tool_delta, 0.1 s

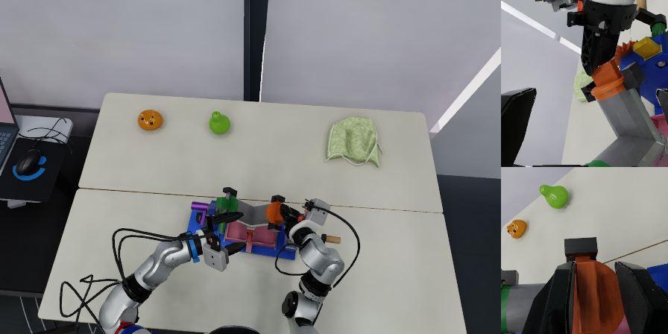R 98 892 350, -26 47 84, 76 64 -12, 27. L -19 836 273, 91 18 37, 6 83 -55, 81. Camera 1109, 0 88 47, 100 0 0

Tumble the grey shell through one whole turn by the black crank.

R528503496500501506501 L500500500500500500501
